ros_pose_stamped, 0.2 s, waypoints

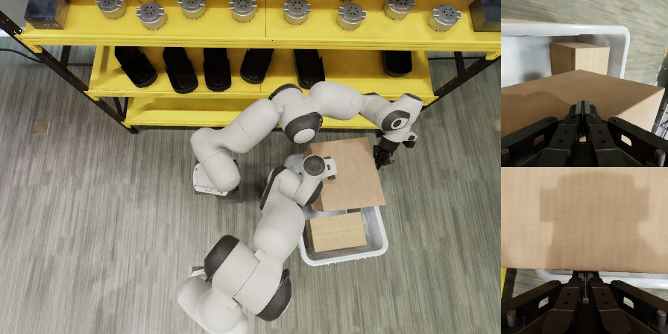R 403 227 529, 21 10 -97, 16 -98 -6, 1. L 696 262 536, -12 -61 -78, 14 -79 60, 1. Camera 125 4 1648, 0 23 -97, 100 -2 0
right_pose: {position: {x: 0.4033, y: 0.2271, z: 0.5286}, orientation: {x: -0.990, y: -0.078, z: -0.108, w: 0.040}}
right_gripper: {position: 0.0014}
left_pose: {position: {x: 0.6962, y: 0.2621, z: 0.5364}, orientation: {x: 0.943, y: 0.045, z: -0.078, w: 0.320}}
left_gripper: {position: 0.0012}

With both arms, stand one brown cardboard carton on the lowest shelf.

right_pose: {position: {x: 0.4012, y: 0.2258, z: 0.5296}, orientation: {x: -0.990, y: -0.077, z: -0.107, w: 0.041}}
right_gripper: {position: 0.0005}
left_pose: {position: {x: 0.6933, y: 0.2607, z: 0.5355}, orientation: {x: 0.944, y: 0.044, z: -0.081, w: 0.318}}
left_gripper: {position: 0.0000}
